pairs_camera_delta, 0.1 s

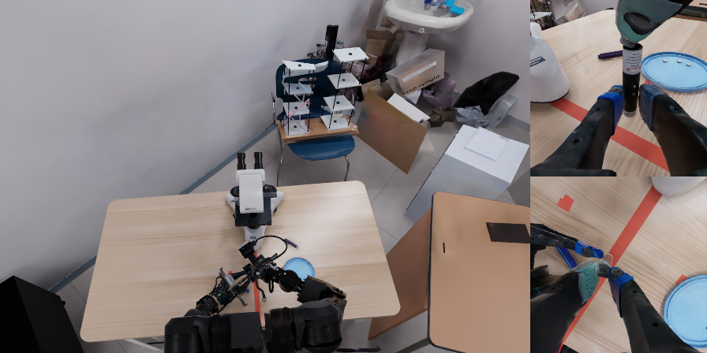R -45 334 1169, -24 24 94, 79 -51 33, 11. L -53 368 1209, 80 -51 33, 60 65 -45, 11. Camera 1285, -2 -56 -83

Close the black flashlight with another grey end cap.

R: position x=+3 y=+5 z=+0 rotation rx=-1.0 ry=+0.7 rz=-0.5 grip=-11 | L: position x=-2 y=-1 z=+0 rotation rx=+0.2 ry=+0.0 rz=-0.2 grip=-11
